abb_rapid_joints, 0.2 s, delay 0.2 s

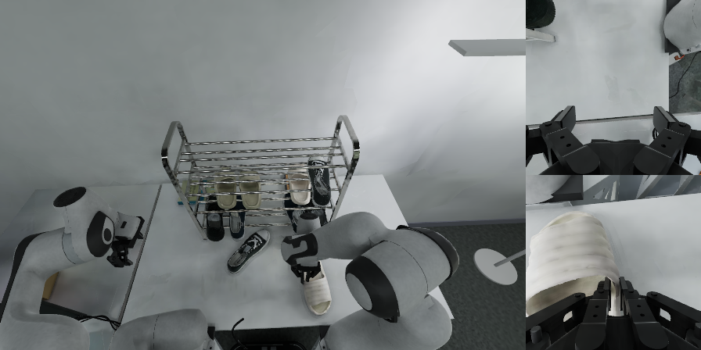R joints 15 -1 9 -161 15 135 149, 223 -170 69, -45 0 -89, 6 100 -3, 9. L joints 10 -53 18 -151 13 99 67, 244 452 368, 1 -3 -100, -100 6 -1, 85. Camera -81 -4 1135, 65 1 -76, -1 -100 -2
T_ROB_R: MoveAbsJ [14.6,-0.8,8.7,-161.2,14.7,134.5,149.4], vmax, fine, tool0;
T_ROB_R: g_MoveTo 8.6;
T_ROB_L: MoveAbsJ [9.7,-53.0,17.9,-151.0,12.7,98.9,67.0], vmax, fine, tool0;
T_ROB_L: g_MoveTo 84.8;

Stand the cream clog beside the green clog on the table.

T_ROB_R: MoveAbsJ [14.4,2.4,8.4,-160.7,15.1,137.4,149.1], vmax, fine, tool0;
T_ROB_R: g_MoveTo 0.0;
